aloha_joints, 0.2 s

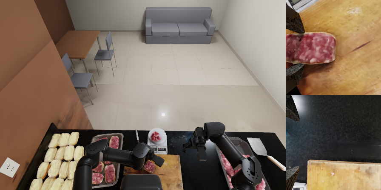R joints -79 -62 78 -81 17 -71 78, 422 -344 130, 0 0 -100, 0 100 0, 95. L joints -78 18 -99 -112 -7 66 -75, 367 -17 41, 0 0 -100, -87 50 0, 67. Camera -43 -23 1188, 70 3 -71, 3 -100 -1
[-1.359, 0.315, -1.728, -1.949, -0.117, 1.145, -1.311, 0.70, -1.383, -1.085, 1.369, -1.415, 0.303, -1.246, 1.358, 1.00]

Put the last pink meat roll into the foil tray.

[-1.388, 0.319, -1.714, -1.972, -0.110, 1.159, -1.336, 0.67, -1.383, -1.085, 1.369, -1.415, 0.303, -1.246, 1.358, 1.00]
